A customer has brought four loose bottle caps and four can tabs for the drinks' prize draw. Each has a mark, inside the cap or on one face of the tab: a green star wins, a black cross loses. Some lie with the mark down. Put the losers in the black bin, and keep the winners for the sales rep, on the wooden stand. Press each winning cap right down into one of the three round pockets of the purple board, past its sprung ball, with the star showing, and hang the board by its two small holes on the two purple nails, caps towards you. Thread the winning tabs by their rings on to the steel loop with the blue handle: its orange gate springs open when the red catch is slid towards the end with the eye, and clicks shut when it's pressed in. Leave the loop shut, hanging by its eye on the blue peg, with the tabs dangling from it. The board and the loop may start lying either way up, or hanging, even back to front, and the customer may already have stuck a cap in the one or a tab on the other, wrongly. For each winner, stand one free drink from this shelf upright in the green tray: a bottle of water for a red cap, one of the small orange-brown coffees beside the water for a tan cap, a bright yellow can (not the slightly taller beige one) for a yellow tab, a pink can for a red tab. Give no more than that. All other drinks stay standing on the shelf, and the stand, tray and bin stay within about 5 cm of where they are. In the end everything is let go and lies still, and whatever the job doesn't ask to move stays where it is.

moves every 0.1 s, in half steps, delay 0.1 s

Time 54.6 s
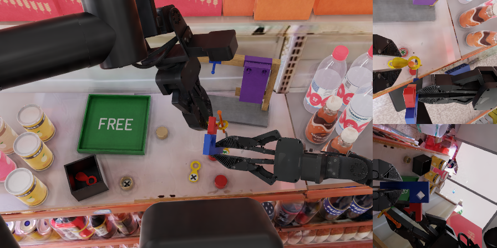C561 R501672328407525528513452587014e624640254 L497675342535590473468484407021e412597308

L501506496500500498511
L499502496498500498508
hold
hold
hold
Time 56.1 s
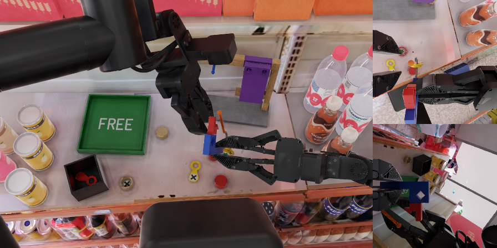C561 R501672328407525527513452587014e624640254 L497677342535589472468484407030e411598308

hold
hold
hold
hold
hold
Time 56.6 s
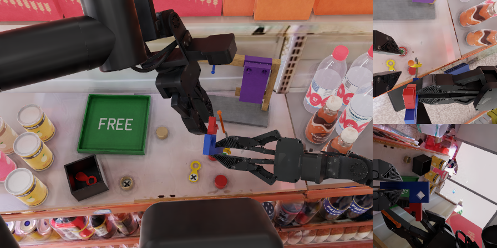C561 R501672328407525527513452587014e624640254 L497677342535589472468484407030e411598308

hold
hold
hold
hold
hold
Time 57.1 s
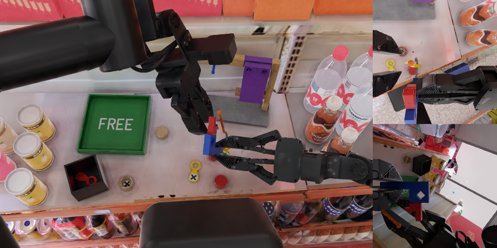C561 R501672328407525527513452587014e624640254 L497677342535589472468484407030e411598308

hold
hold
hold
L491496504
L481494508
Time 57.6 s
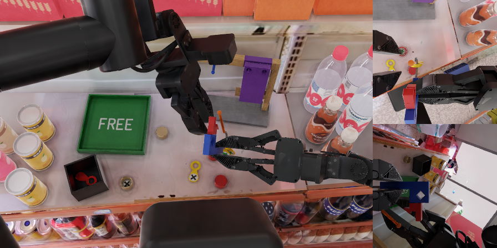C561 R501672328407525527513452587014e624640254 L497677342535589472467483407030e410599308

L465488518503500495500
L455482527504498489500
R492504500492502502490 L467486526505494466491
R484506500486504503490 L486492522505492448491
R458516497469508509490 L489500515502492438484
